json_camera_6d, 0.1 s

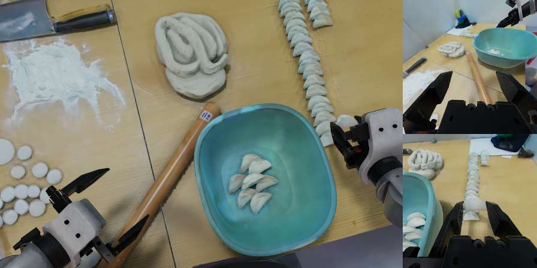R 235 -16 669, -23 -63 75, 97 -24 9, 38. L -109 88 579, 64 -50 58, 66 75 -8, 82. Camera 723, 0 -25 -97
{"right": {"position": [0.235, -0.016, 0.669], "rotation": [-0.119, -0.741, -0.660, 0.967, -0.238, 0.093], "gripper": 0.038}, "left": {"position": [-0.109, 0.088, 0.579], "rotation": [0.397, -0.434, -0.809, 0.659, 0.748, -0.078], "gripper": 0.082}}

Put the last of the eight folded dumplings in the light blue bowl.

{"right": {"position": [0.233, -0.019, 0.661], "rotation": [-0.141, -0.737, -0.661, 0.961, -0.261, 0.086], "gripper": 0.037}, "left": {"position": [-0.109, 0.088, 0.579], "rotation": [0.395, -0.434, -0.810, 0.659, 0.748, -0.079], "gripper": 0.082}}
